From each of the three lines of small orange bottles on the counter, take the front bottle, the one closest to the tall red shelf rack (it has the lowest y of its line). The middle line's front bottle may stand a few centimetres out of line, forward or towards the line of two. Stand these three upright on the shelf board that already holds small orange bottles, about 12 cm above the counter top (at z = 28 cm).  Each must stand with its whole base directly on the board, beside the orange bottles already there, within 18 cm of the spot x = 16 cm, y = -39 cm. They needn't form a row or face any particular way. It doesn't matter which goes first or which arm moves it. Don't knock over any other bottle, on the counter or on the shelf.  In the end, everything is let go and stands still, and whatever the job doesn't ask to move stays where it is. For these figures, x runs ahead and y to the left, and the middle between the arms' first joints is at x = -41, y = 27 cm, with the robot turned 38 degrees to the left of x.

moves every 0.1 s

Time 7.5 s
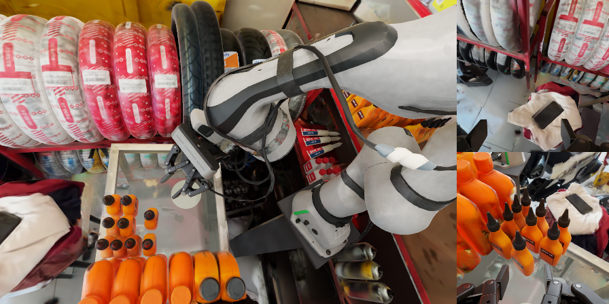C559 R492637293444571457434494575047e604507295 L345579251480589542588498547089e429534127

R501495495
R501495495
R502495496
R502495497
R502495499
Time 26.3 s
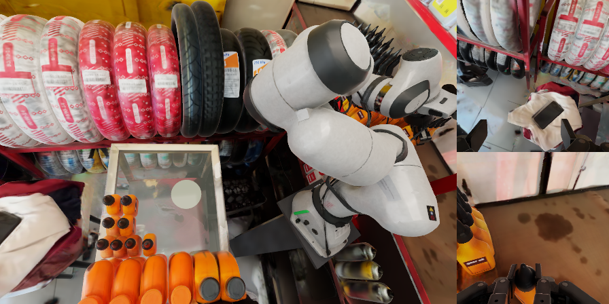C559 R699618347572566478479491403026e544558320 L345579251480589542588498547089e429534127

R500509522503494504490
R501508522503494504490
R501507522502494503490
R501506519501495503490
R501505513501496503490
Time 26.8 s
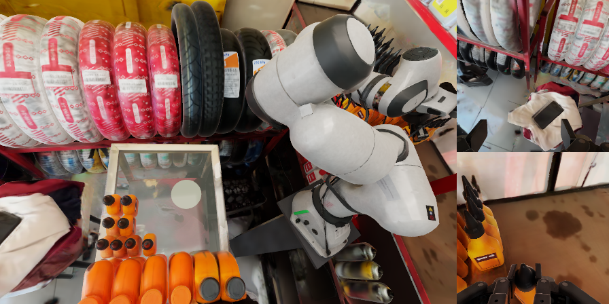C559 R699620352571568482483493402026e545557322 L345579251480589542588498547089e429534127

R500504507500498502490
R500502502
hold
R499499499
R499499498
R499499498
R499499498
R499499498
R499499498
R499499498
R499499498
R499499498
R499499498
R499499498
R499499498
R499499498
R499499498
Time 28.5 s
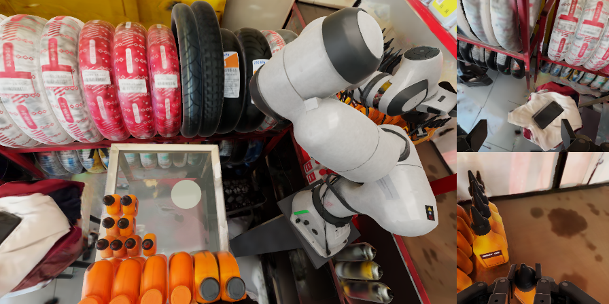C559 R700621353570570484485493401026e546555323 L345579251480589542588498547089e429534127

R499499497
R500499497
R500499498
hold
hold
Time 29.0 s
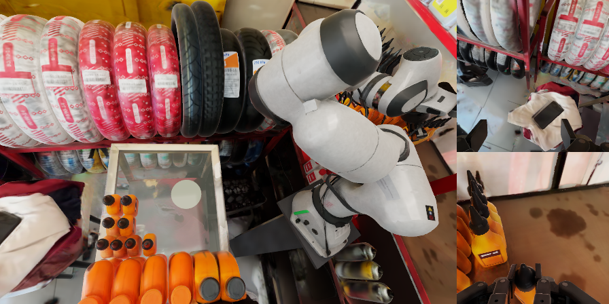C559 R699621353570569484485492401026e546555322 L345579251480589542588498547089e429534127

hold
hold
hold
hold
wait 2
R500500501501500500517
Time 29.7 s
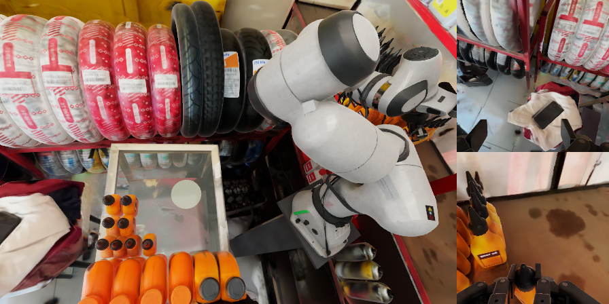C559 R699621352570569483484492402026e545556322 L345579251480589542588498547089e429534127

R500500501501500500517
R500500501501500500517
R500500501501499500508
hold
hold
